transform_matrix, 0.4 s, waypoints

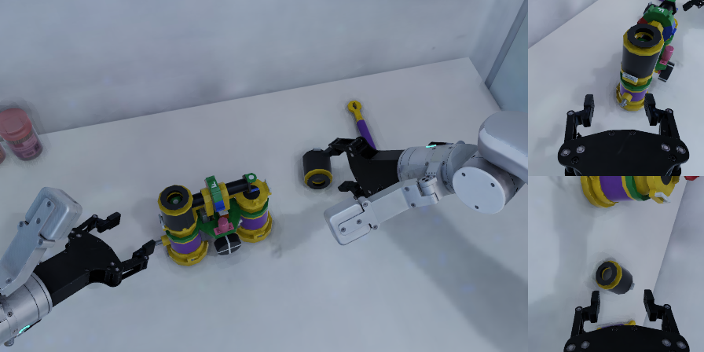R 609 -207 82, 57 43 -70, 63 33 71, 53. L 550 104 110, 57 -70 -43, -77 -63 0, 58. Camera 205 -3 744, 53 -12 -84, -21 -98 0
right matrix: -0.532 0.626 0.570 0.609 0.843 0.327 0.428 -0.207 0.082 0.708 -0.701 0.082; gripper: 0.053
left matrix: 0.274 -0.773 0.572 0.550 -0.333 -0.635 -0.698 0.104 0.902 0.000 -0.431 0.110; gripper: 0.058

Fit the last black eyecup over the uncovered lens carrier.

right matrix: -0.771 0.386 0.506 0.619 0.607 0.685 0.403 -0.212 -0.191 0.618 -0.762 0.073; gripper: 0.054
left matrix: 0.275 -0.773 0.572 0.550 -0.334 -0.634 -0.697 0.104 0.902 0.001 -0.433 0.110
